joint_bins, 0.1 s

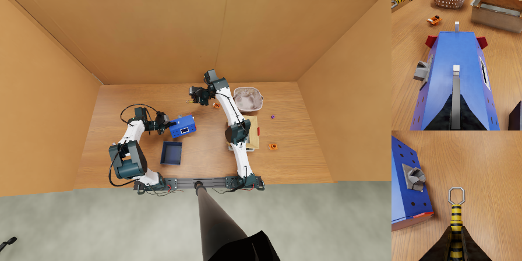R joints 20 146 151 -74 -36 -64, 489 29 161, 8 65 -76, 100 -3 8, 11. L joints 12 100 63 -43 60 79, 347 176 131, 26 -84 -48, -95 -31 2, 6. Camera 19 35 896, 35 -1 -94, -2 -100 0

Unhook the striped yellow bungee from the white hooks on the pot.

126 130 122 139 127 131 0 128 128 128 128 128 128 0
